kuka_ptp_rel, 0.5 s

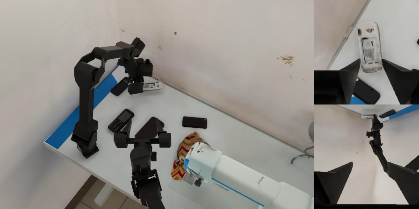R joints 70 57 21 36 20 177, 174 68 253, 65 76 1, -76 65 -6, 86. L joints 24 110 73 -45 16 63, 361 334 44, 23 -21 -95, -65 -76 1, 50. Camera -138 -379 1133, 37 44 -82, 77 -63 0

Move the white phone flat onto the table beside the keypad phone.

R: GRIP(85.5)
L: PTP_REL {A1 8.19, A2 -28.38, A3 -31.41, A4 7.93, A5 -2.71, A6 -18.39}
L: GRIP(44.4)
